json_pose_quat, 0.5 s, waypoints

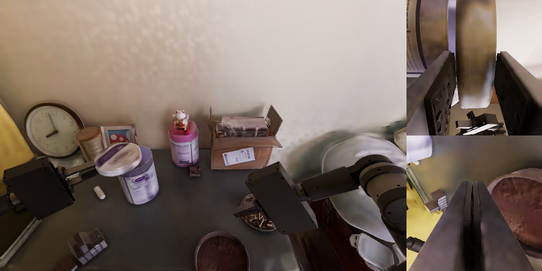R 421 -99 149, 14 73 -67, -40 -58 -71, 0. L 527 333 202, 64 -77 0, 0 0 100, 24. Base. Camera 145 0 583, 83 0 -56, 0 -100 0
{"right": {"position": [0.421, -0.099, 0.149], "rotation": [0.406, -0.887, 0.217, 0.018], "gripper": 0.000}, "left": {"position": [0.527, 0.333, 0.202], "rotation": [0.664, 0.667, 0.240, 0.238], "gripper": 0.024}, "base": [0.000, 0.000, 0.000]}

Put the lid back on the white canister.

{"right": {"position": [0.422, -0.099, 0.150]}, "left": {"position": [0.547, 0.313, 0.202], "gripper": 0.000}, "base": [0.000, 0.000, 0.001]}
